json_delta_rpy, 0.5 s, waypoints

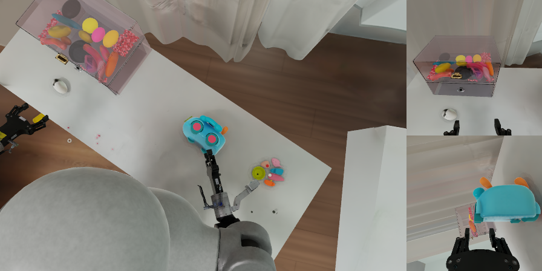R 204 -136 143, 92 36 -18, -23 13 -96, 40. L 265 427 256, 75 -32 -57, -40 -92 0, 69. Camera 167 -120 1123, 11 1 -99, 12 -99 0

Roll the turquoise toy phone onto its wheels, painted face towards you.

{"right": {"position": {"x": -14.7, "y": -14.3, "z": 15.8}, "grip": 0.58}}
